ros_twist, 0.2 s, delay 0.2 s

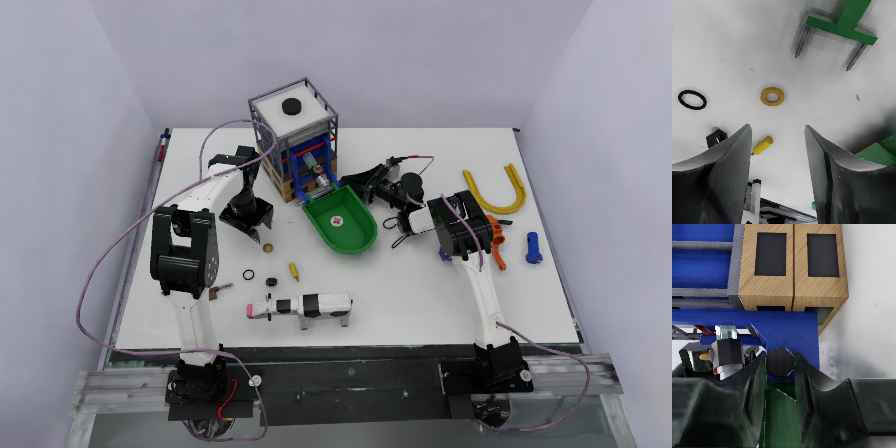R 530 -11 60, 59 81 1, 1 0 -100, 22. L 363 221 65, 5 4 -100, 85 -53 2, 44. Camera -169 60 981, 52 -3 -86, -3 -100 2

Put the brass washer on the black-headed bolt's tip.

right_twist: {linear: {x: 0.000, y: 0.000, z: 0.000}, angular: {x: 0.00, y: 0.00, z: 0.00}}
right_gripper: {position: 0.000}
left_twist: {linear: {x: -0.002, y: 0.002, z: -0.001}, angular: {x: 0.00, y: 0.00, z: 0.00}}
left_gripper: {position: 0.045}
